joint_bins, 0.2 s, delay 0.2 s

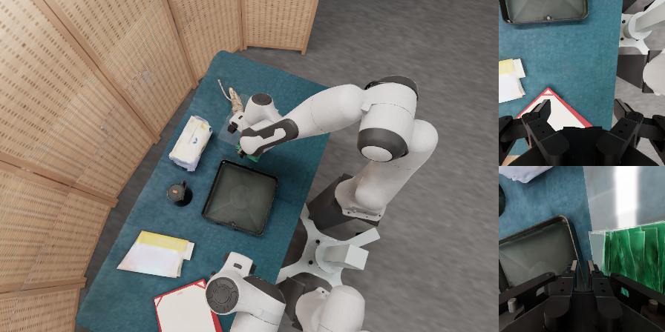R joints -14 10 14 -140 33 150 -61, 497 -216 102, 8 31 -95, -22 -92 -32, 13. L joints 1 -40 -1 -154 0 112 44, 323 252 297, -3 1 -100, -100 -2 3, 85. Camera 313 155 1272, 12 -27 -96, -92 -39 0

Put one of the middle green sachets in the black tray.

127 128 127 128 128 127 126 38 128 128 128 128 128 128 128 255
